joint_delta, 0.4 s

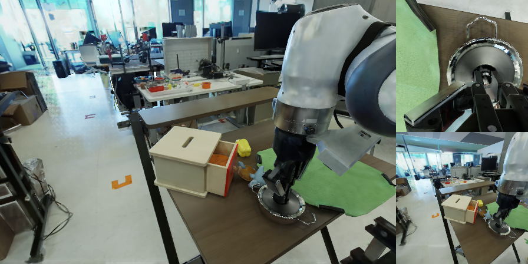R joints 5 39 11 -125 -27 163 24, 499 178 46, 1 0 -100, -28 96 0, 17. Camera 268 455 369, 83 -30 -46, -36 -93 -3

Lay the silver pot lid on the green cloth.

R412427544450520468436483
